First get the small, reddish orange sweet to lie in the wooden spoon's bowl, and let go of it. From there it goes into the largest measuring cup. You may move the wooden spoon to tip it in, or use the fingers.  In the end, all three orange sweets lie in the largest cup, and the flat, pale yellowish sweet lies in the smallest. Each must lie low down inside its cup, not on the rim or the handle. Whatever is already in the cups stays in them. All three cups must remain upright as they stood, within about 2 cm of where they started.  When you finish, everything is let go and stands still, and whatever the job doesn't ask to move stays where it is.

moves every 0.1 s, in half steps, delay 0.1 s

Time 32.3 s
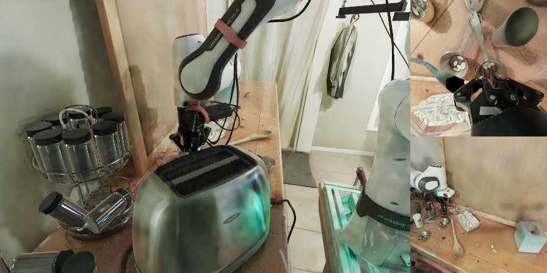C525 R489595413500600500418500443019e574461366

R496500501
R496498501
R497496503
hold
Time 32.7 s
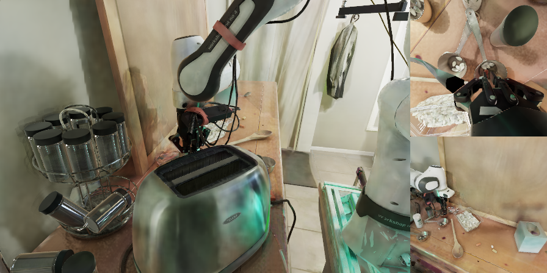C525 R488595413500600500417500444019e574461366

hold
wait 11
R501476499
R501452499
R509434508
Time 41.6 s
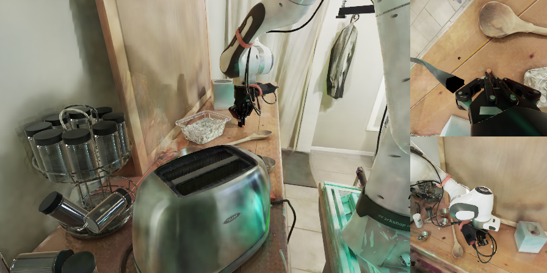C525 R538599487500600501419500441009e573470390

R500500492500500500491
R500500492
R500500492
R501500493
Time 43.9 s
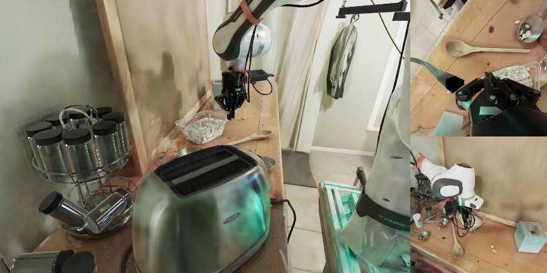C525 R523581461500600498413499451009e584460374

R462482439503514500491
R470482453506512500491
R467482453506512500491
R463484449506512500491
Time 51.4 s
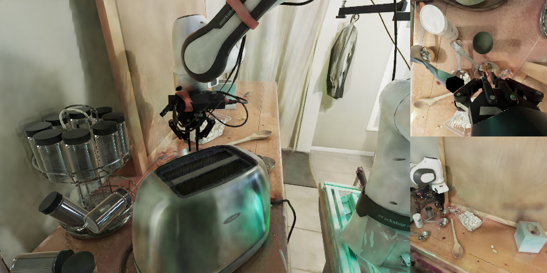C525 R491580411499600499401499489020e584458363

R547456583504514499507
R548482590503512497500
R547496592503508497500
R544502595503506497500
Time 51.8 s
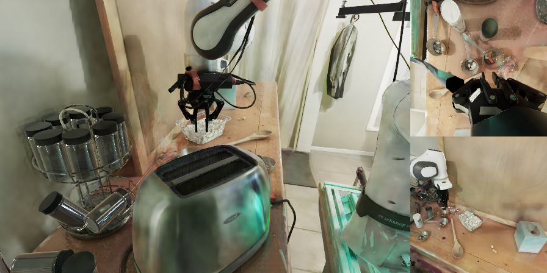C525 R499573423499600499400499497028e590457363

R531504571
R530506572503504497500
R530506578504504496500
R536508589504506496500
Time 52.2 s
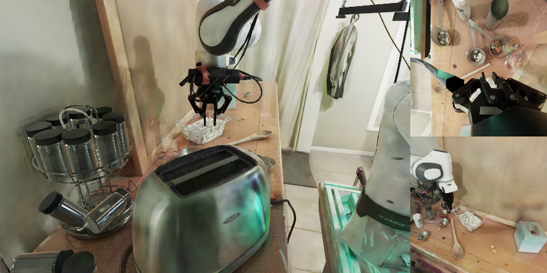C525 R505573432498600499400498501028e591457365

R527510575503504494500
R529512579503504494500
R529512585501504496500
R534512596501504496500
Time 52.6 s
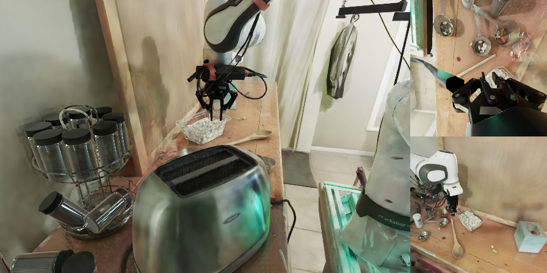C525 R510573442498600500400498505028e590457367

R526512576
R526512579501504496500
R524512581500506497500
R529512590500506497500
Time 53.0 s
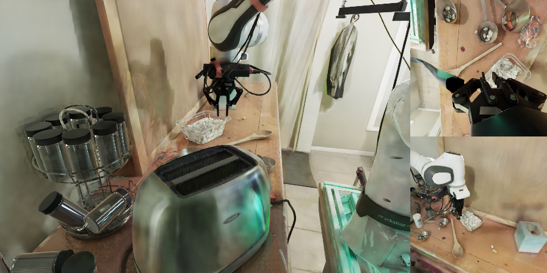C525 R516573452499600500400499508028e589458370

R521512575
R524512578500504497500
R526512582500506497500
R530512592499506499500
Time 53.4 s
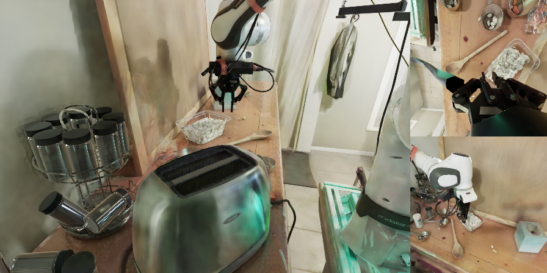C525 R522572462499600500401499511028e587459373

R523512576
R524514581500506497500
R526514585500506497500
R531512593501506499500
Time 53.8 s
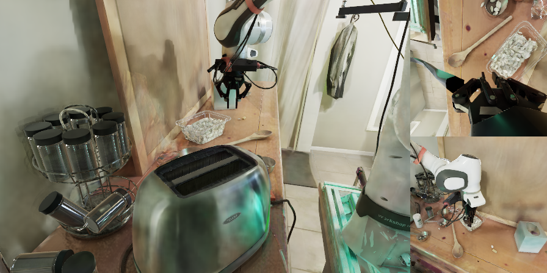C525 R527572472499600500401499515028e584461377

R524512578
R527514581500504497500
R529514585500506497500
R529512590500506497500
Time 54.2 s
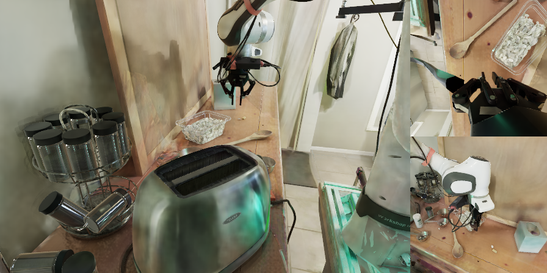C525 R532572482498600500402498519028e582463381

R534514599501508496500
R536516603501510496500
R527518589501508496500
R526528588501508496500
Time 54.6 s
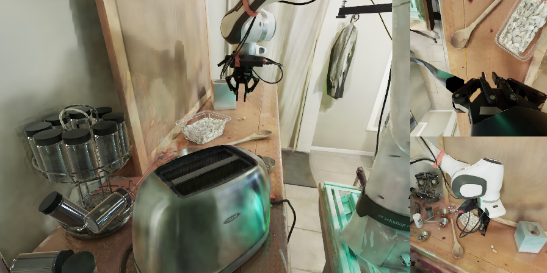C525 R539572494498600500403498524028e579466387

R527534586501508496500
R519532569501506496500
R517540565501506496500
R511546557500506497500
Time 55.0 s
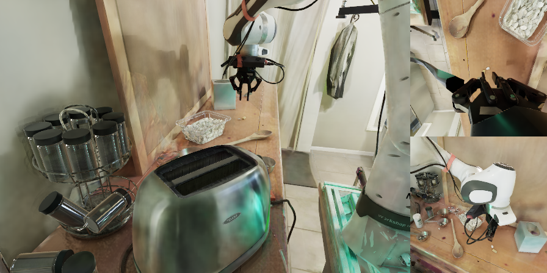C525 R543575502499600500404499529028e576470392

R509544548500506497500
R507546541501506496500
R504544535501506496500
R502540533501506496500
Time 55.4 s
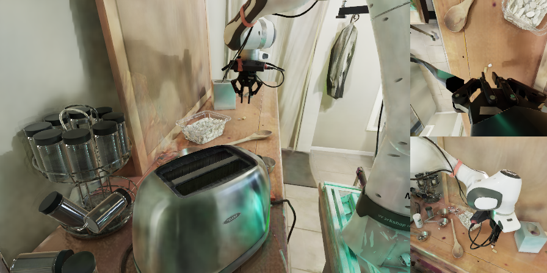C525 R545580505499600499405499532028e574473396

R500534531503506497500
R499532530503508497500
R499530527504508499500
R497532525506510497500
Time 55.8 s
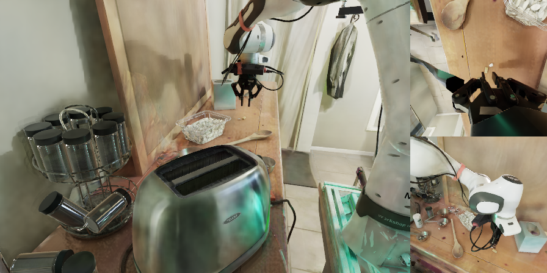C525 R545583506499600498406500534028e573475398

R497528525506510497500
R496526527506508497500
R496526527507508496500
R496522527507508496500
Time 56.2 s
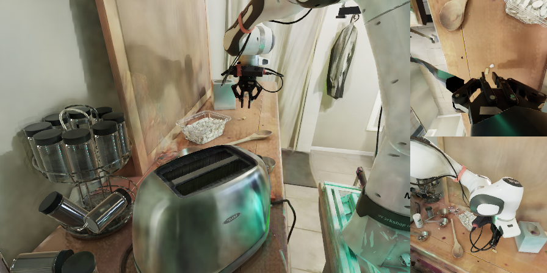C525 R545585506499600497407500536028e573476399

R496520527508506497500
R496518527508506497500
R496516527508504497500
R496516527508504497500
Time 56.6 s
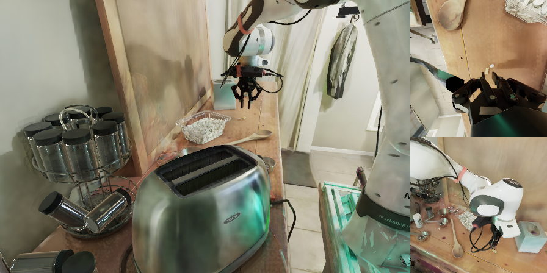C525 R545585506499600497407500537028e572476399

R496516527508504497500
R496516521506504497500
R497512514
R497506508
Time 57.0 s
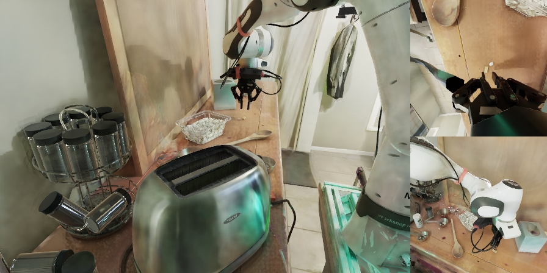C525 R545588509500600500408500538028e571477400

R499500504
R500496500
R501494499
R503496497
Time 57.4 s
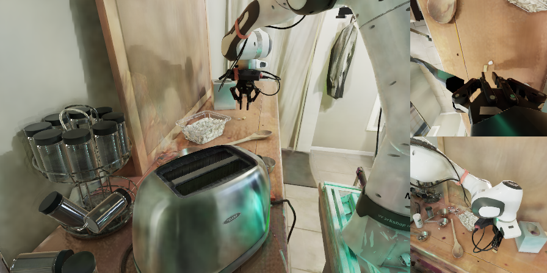C525 R544588510500600501408500539028e570478400

R501498496
R500498494
R500498494
R500498494
R500498494
R500498494
R500498494
R500498494
R500498494
R500498494
R500498494
R500498494
R501516493
R503532492
R501532493
R500538500501502501500
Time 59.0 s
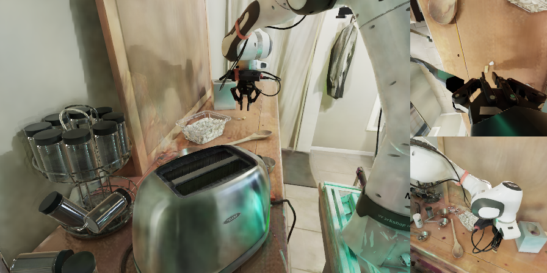C525 R545590508500600499408501539028e570478400

R499538507
R499538513
R499536516
R499536518
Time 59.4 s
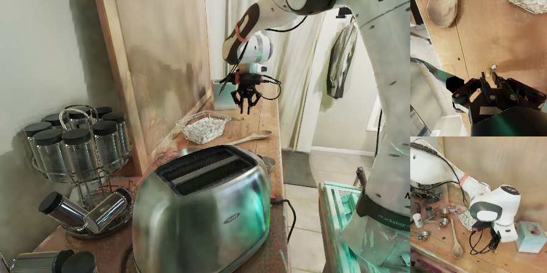C525 R545593507500600498409501540028e570479401

R497534520
R497534520
R497530520
R500528520
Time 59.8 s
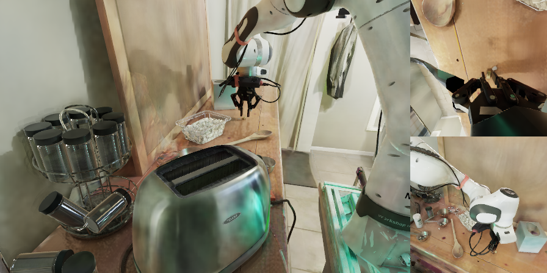C525 R545596507500600498409501541028e569480401

R500526520
R500522520
R500520520
R500518520
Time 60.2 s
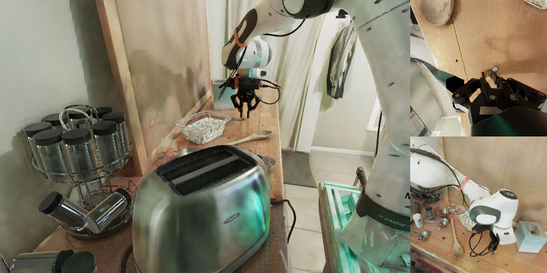C525 R545597507500600498409501541028e569480402

R500516520
R501514516
R500510511
R499504507500498500472
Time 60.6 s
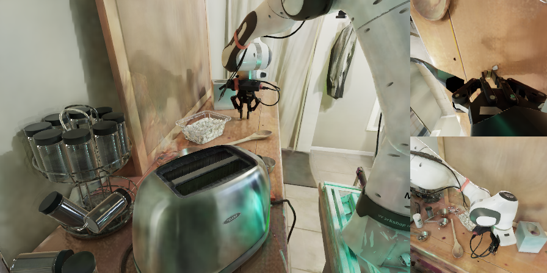C525 R545598508500600500409500541028e569481402

R497502506500498500472
R499502504500498500475
R497502503500498500485
R499502501500500500491
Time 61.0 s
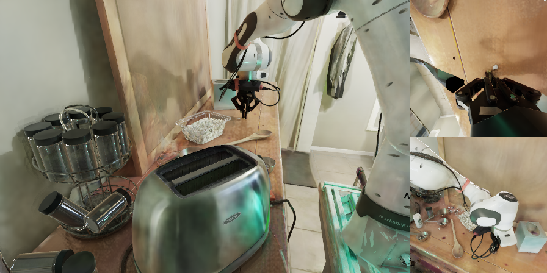C525 R545599509500600500408500540009e569481403

R499502501500500500491
R499502501500500500491
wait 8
R500476500
R499448499499496499491
R499418476499492499491
R504394448497488497491
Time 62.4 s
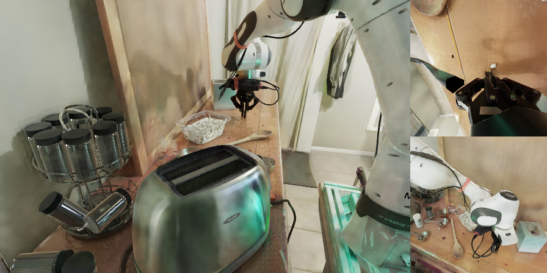C525 R544596511499600502408498539009e569480401

R511402412497488497491
R515418385496488496491
R522440364494490497491
R525462384494494497491
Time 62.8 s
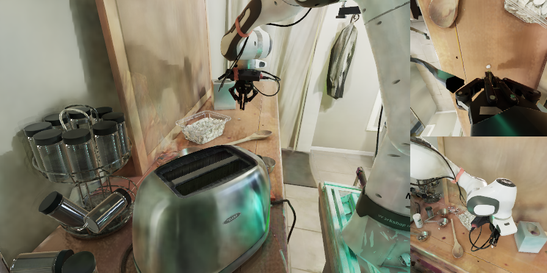C525 R541585503499600502405498532009e572474395

R525474384496496496491
R527482385499496496491
R524484377500496497491
R521484397
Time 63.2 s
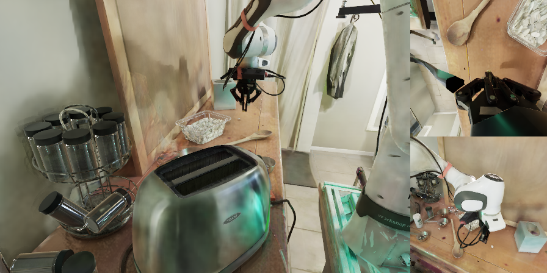C525 R542584490500600500404500528009e577467388

R519484392501498499491
R521482388501496499491
R521484380
R520484398503498500491
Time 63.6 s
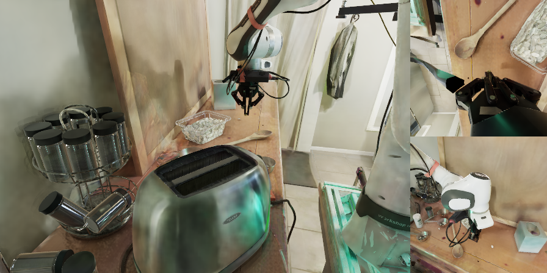C525 R542584478500600499403501524009e583463381

R518486394501498501491
R518486388501496501491
R517488378
R514488398501498501491
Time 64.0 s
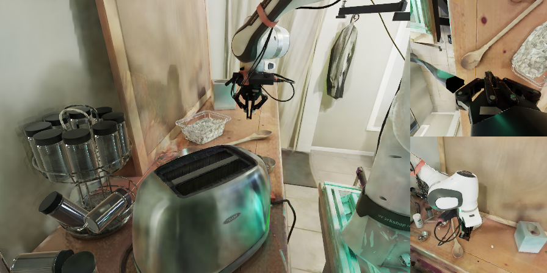C525 R543583468501600499402501521009e589459375

R512488394501496501491
R511488390501496501491
R512490380501496501491
R510490400
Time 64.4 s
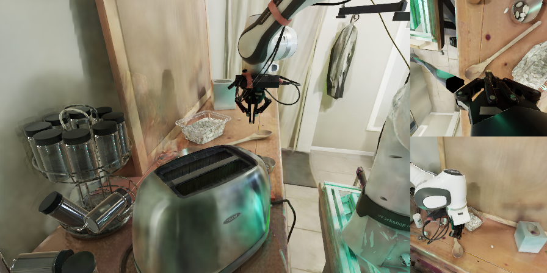C525 R543583455501600499402501518009e597457368

R511490395503496503491
R511490392504496501491
R512492383504494501491
R511494401
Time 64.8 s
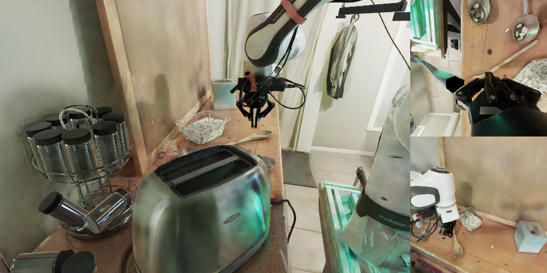C525 R543583443501600499401501514009e605456362

R512494400503496503491
R514494395503496503491
R514494390503494503491
R512494383504494501491
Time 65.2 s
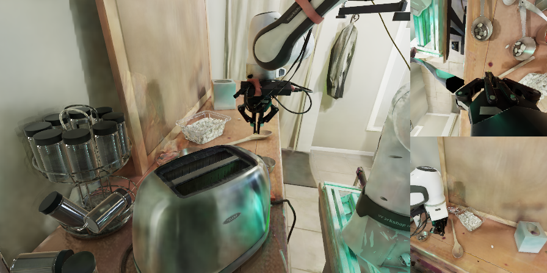C525 R542583431500600499401501511009e612456356

R514496378504492501491
R515496391503494500491
R518500391503492500491
R521504394501492499491
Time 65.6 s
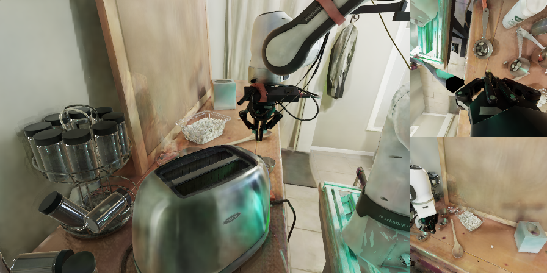C525 R541583417499600500400499505009e619457350

R521504414501494499491
R522514421501494499491
R522522429501494499491
R520522441
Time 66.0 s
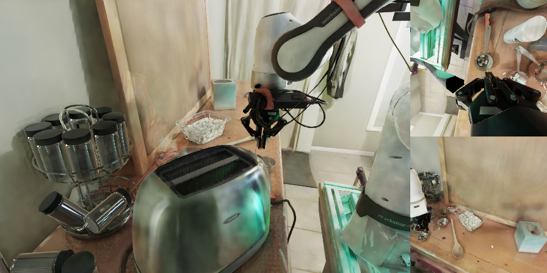C525 R542584408499600499400499501009e624459347

R517528455501494499491
R513530470503494500491
R511532477503494500491
R511530483503494500491
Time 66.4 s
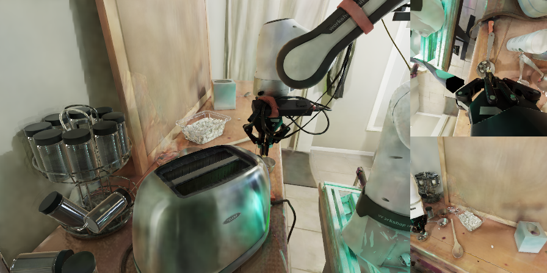C525 R543588404499600499400499498009e625459346

R510530484501494499491
R510530487501492499491
R510530487501492499491
R510526487501492499491
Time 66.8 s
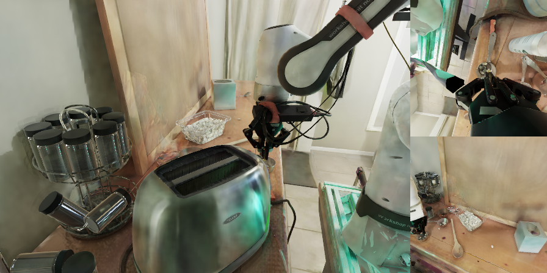C525 R542591404499600500400499497009e623458347

R511524486501494499491
R511522486
R511516486
R511514486
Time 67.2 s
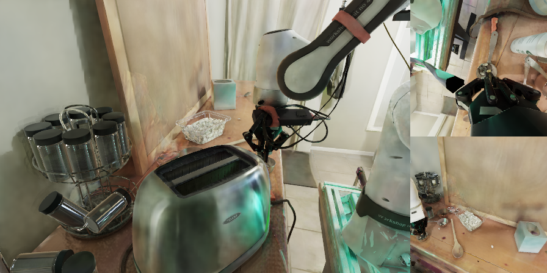C525 R542593404500600500400500496009e621458349

R510510487
R510510487
R511508486500496500514
R511508486500496500510e521506507
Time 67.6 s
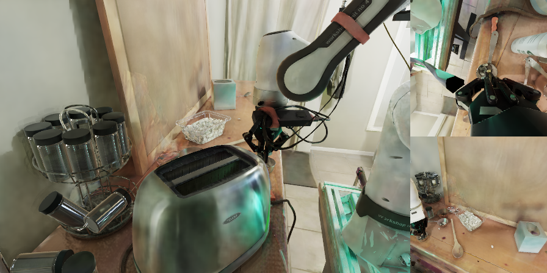C525 R542593404500600500400500495009e621458349

R510506487500498500509
R507504490
R503498494
R500496497
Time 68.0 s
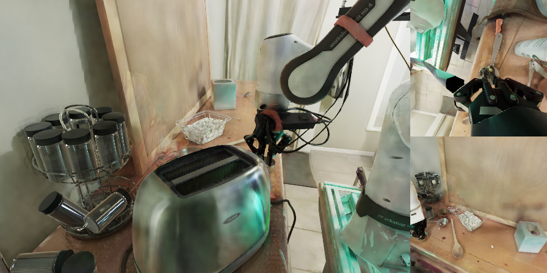C525 R544595403501600500400501493018e622458350

R499494499
R499496499
hold
hold
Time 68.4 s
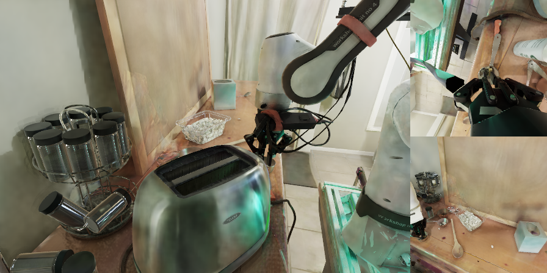C525 R544594402500600500400500494018e623458350

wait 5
R501478499496496499500
R503454497490490499500
R500434475487486499500
R494420452484484501500
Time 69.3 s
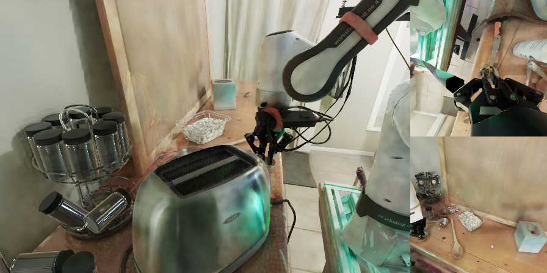C525 R544591402501600499400501493018e627459349

R490434422483484503514
R488450404480482503514
R491468418484484501512
R494484415484484501500
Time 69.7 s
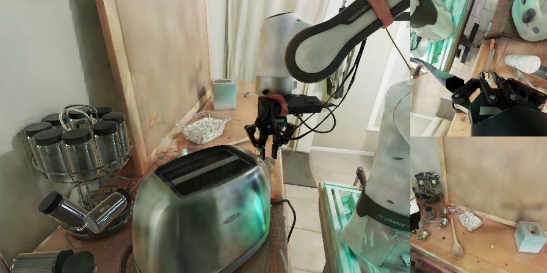C525 R543583392501600492401500487032e636463348

R496492417484484501500
R497496432486488500500
R497498435486486500500
R498500439487486499500
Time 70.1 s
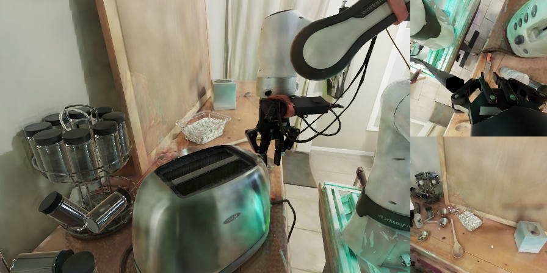C525 R542583382502599487402499482032e640465349

R498500445487486499500
R498502451487486499500
R497504458487488499500
R498504462487488499500
